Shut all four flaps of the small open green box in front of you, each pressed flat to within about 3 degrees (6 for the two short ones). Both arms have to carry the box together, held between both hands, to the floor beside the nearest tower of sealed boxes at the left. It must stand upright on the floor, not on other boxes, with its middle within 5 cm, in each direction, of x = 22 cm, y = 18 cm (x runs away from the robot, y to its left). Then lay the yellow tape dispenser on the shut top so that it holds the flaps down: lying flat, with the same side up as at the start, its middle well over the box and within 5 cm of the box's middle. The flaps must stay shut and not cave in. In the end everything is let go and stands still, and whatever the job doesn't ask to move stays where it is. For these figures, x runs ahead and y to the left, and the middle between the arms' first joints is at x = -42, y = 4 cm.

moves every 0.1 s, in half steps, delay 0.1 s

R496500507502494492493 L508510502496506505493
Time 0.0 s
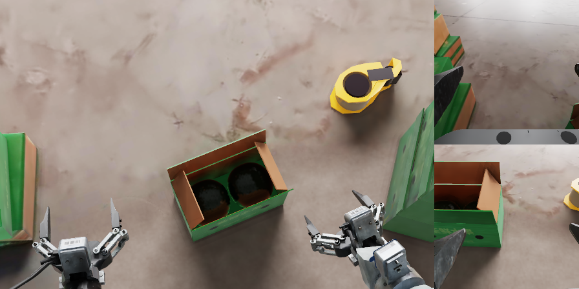C572 R551806318463558573589499546102e622730193 L443769312485527595599499516102e467743150

R492500512504488487493 L513520504493514508493
R487498521508482481483 L521530506488520511483
R484498527507478477487 L525536507487522517487
R481498528507476475480 L528536510487526517480
R479496529509476476487 L529540508485526514486e430496519
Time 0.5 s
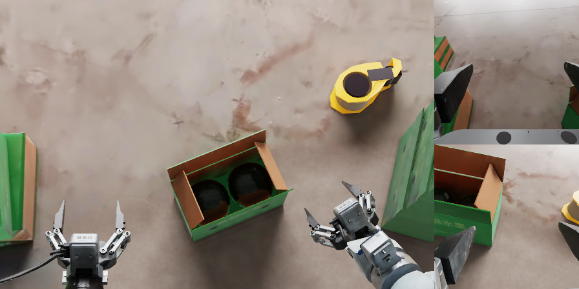C572 R549807323463561570578480559080e627733202 L449776313498535593599511498081e457742153

R479498527509476476480 L524536509487524517479
R482500526507476475486 L529538508487526517485
R482502526507476475480 L526538510487526517479
R481500528509476476486 L524538509485526516486
R482500526507476475480 L526538510485526516480
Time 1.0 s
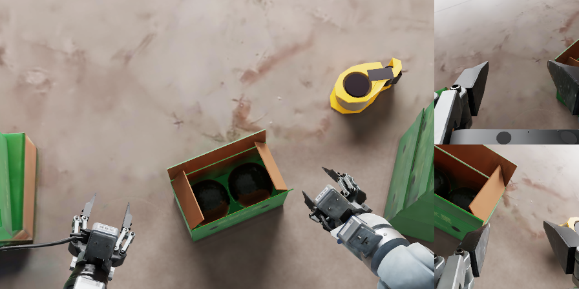C572 R545806330463565566557459572050e634736219 L456786315513548587593524473051e441741160

R484500527507476475487 L526536510487524517486
R483500528507476475481 L527538508487524517480
R484502527508478473486 L527538508487526517486
R481500528508476473480e502510563 L524538509487526517480
R480502525507476475487e499508560 L524538509487526517486
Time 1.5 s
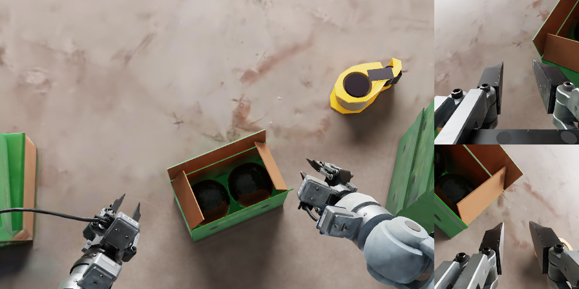C572 R541807336465570563528444578022e638738237 L463796317523561576579533449024e428742171

R485506529505478476486 L526540510487524517485
R484512527504476474492 L526540510487524517491
R485516529500476473493 L528542510485524516493
R484522527495478474500 L526544512487524517500
R483526530495480476495 L528544512487524515494
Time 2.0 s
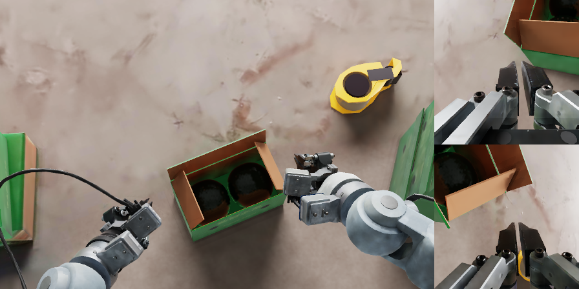C572 R538810343470577556497440580002e635741252 L470807319528574562560536429004e421743186

R484528527492482477500 L528544510488520513500
R492520519494488484500e469522526 L518528509493512508500
R495514517495490488500e467526507 L515524505494510507500
R493520508493490489500 L513524504494512507500e513516527
R495514517495492488500 L515520506494510505500e516518523
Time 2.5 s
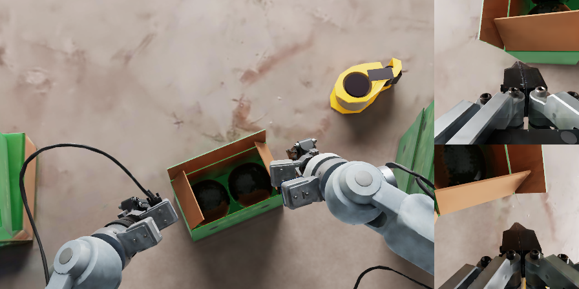C572 R535815347476584548478447582000e628746262 L475815320529581552546535419000e419745197

R494514513497494489500e467522505 L511516505494506505500
R493510508498494493500e467530486 L507512504497506503500
R495512503495496496500 L510512503497506503500
R500510508498496493500 L508514502497506503500
R497508510498496493500e471520498 L511512505497506503500e515514513
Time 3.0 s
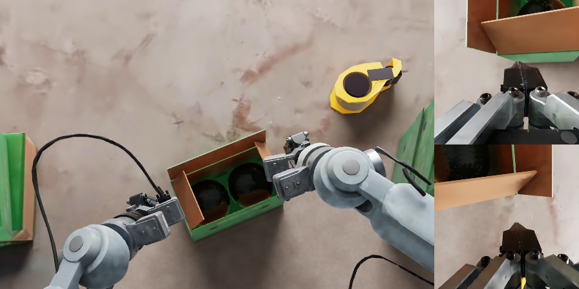C572 R534818350480587545470451582000e622749264 L477818321529583547540534415000e421747202

R494510505495494494500e465524490 L508514502497506503500e517514511
R497508503 L508506502
R501504502
hold
hold
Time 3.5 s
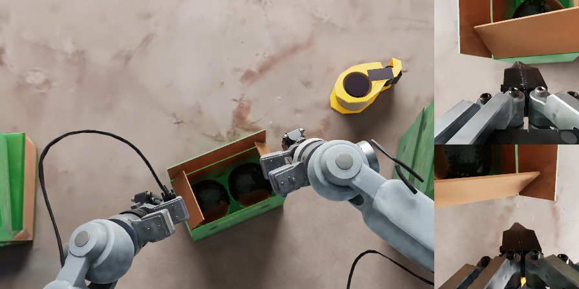C572 R534819350481589542466454582000e616753263 L478820321529584546538534414000e424750204

R476510489 L525510507500498500500
R455520476 L549520512
R445532469e446534470 L559532513
R450538477e440536462 L547538518
R468542480 L530540513e547528512
R484538489 L517538507e543524502
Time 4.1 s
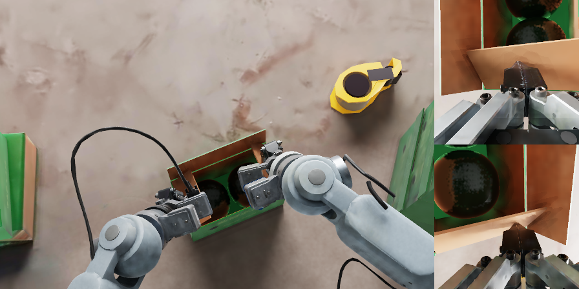C572 R522826345480588543466453582000e608758258 L490827326529584547538535414000e431754208

R495528494e475514472 L507532498
R498522493e474514467 L499524498
R502518494 L498518499
R504514499 L499516498
R502504499 L501508498e519510493
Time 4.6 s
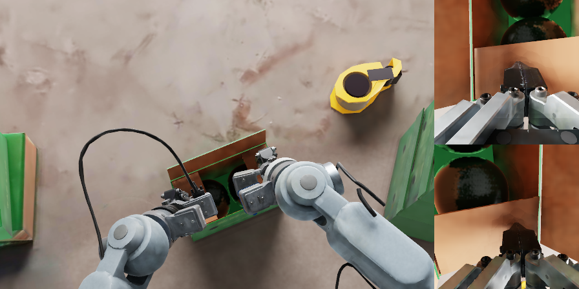C572 R522831345481588542466453582000e603761254 L490831326529584546538534414000e435757208

R501498498e490506485 L499504496e521510492
R503464490e495504482 L497468503
R505432483 L493434508
R510414472 L485410537
R519414458 L478412552e496498541
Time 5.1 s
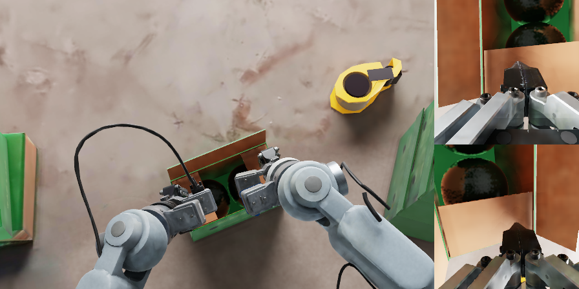C572 R524821341481589542466454582000e605760250 L489822328529585545538533414000e436757210

R521442442e525492445 L474440559e510504545
R524464438e518494426 L476466562
R525480430 L473484557
R526494435 L473500557
R527510437 L475516557e522504546
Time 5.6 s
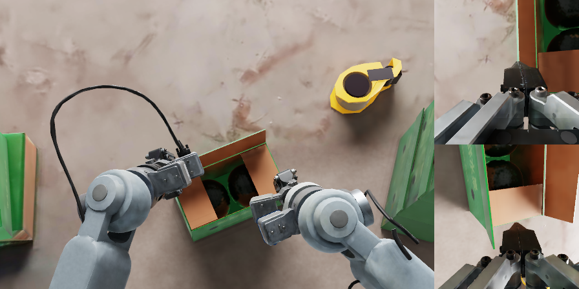C572 R530812326481588542466453582000e611758237 L483813342529584546538534414000e437757220

R523516450e505486426 L478520539e524506532
R512532472e487496438 L489536517
R504550487 L494552507
R498542514 L510540474
R485522537 L523518444
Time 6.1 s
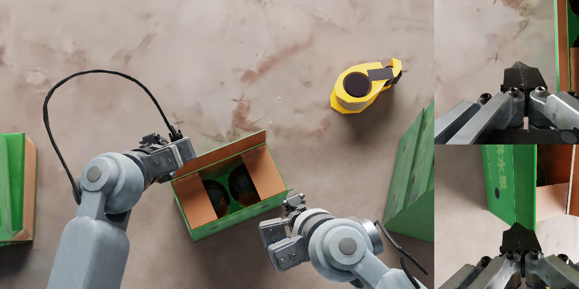C572 R533821320481589542466454582000e611756228 L481821347529584546539534414000e440758223

R475504557 L529504436
R475506555 L527502435
R480518548 L525518443
R482530540 L522530454
R489534524 L514536467e524510468
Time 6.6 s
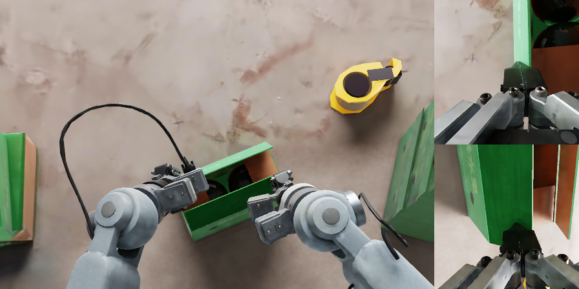C572 R527824333481588543466453582000e605760236 L487824333529584546539534414000e442760212

R494532513 L507536477e525510478
R497526503 L505528489
R498520499e509498511 L499524496
R497514497e511496512 L498518499
R502512501 L499516498
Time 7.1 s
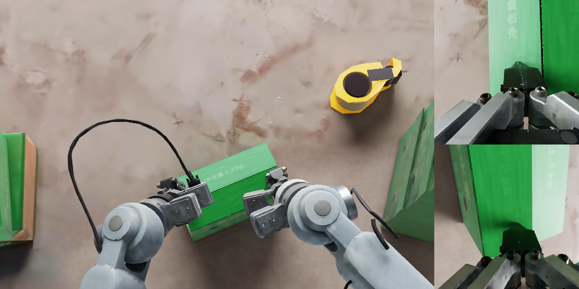C572 R526830335481589542466453582000e603761239 L488830330529584546538534414000e445761208

R500504500 L499508496
R500496500 L498504493
R520482518504494507500 L478490475498496506500
R537470538506490514500 L461474457501496511500
R545476538505496510500 L468472466504498507500
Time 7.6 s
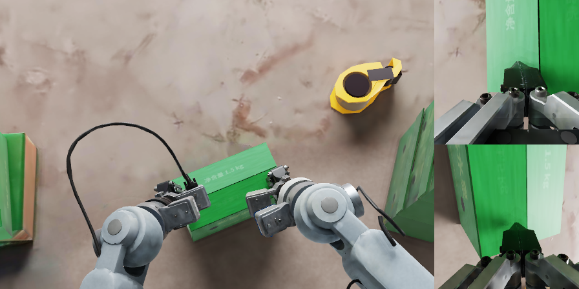C572 R529828338474587543466450580000e607759239 L484829326525585547538536415000e444761205

R540498535508494515500 L470494466503496509521e503496453
R542516535508488521500 L457516460504494514521e510496445
R545548526506492516500 L476542468505494512540
R521558513504494514500 L492554483503496511529
R507558496501494511500 L505556489500498508518
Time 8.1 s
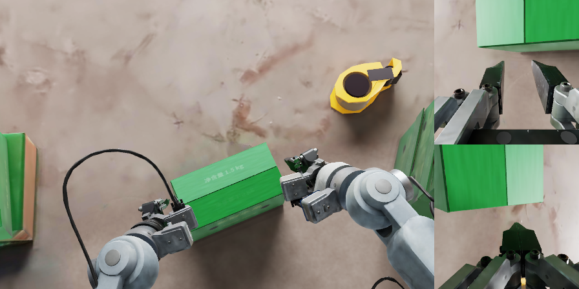C572 R535832345457578546468439573000e616755238 L477833320514585551537544418040e445760195

R511538499 L504536493499498504506
R505528497501498504500 L504530495499498502517e529508494
R499524498502496507500e507496504 L502528499501498504516e533510493
R501526496503498505500 L506530495501498502511
R501522496501498504500 L502522499501498502500
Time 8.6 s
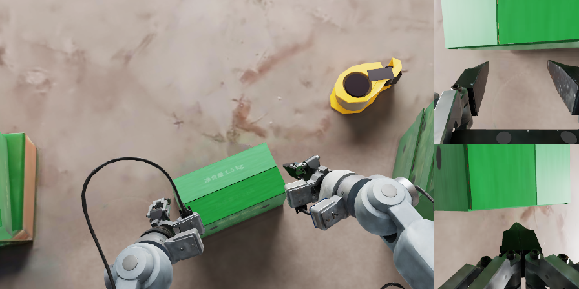C572 R536840346451574546470436571000e616755238 L478841320510585552537546419059e450761194

R497518495 L501520496
R497516497501498502500 L504518499499500502500
R494512498 L502516499
R497514497 L506512500
R494512498 L505512504
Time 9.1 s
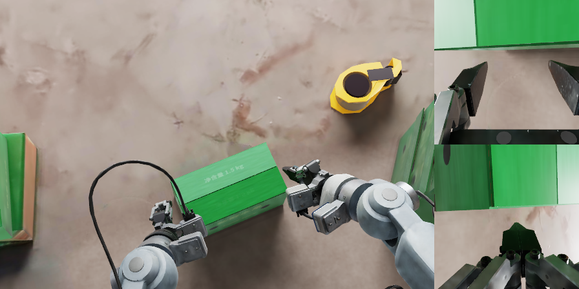C572 R535843345449573546470435570000e616755238 L478845320508585552536546419060e452762195

R494506498 L505508504
R497502497
hold
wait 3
R490502497499498502500 L507500504
R485502495 L514502508
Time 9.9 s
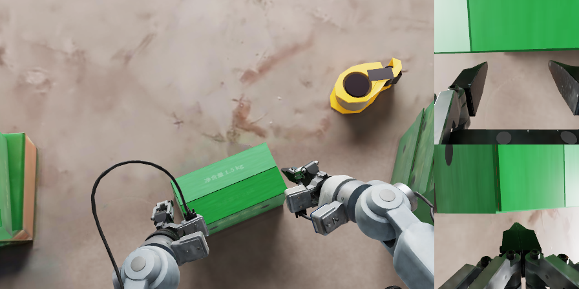C572 R534844344449573546470435570000e615756238 L479846321509585552536546419060e453762195

R483500495 L518498509
R481494494 L517496507
R478486491 L524486509
R474480490 L534478512
R462472487 L543470517
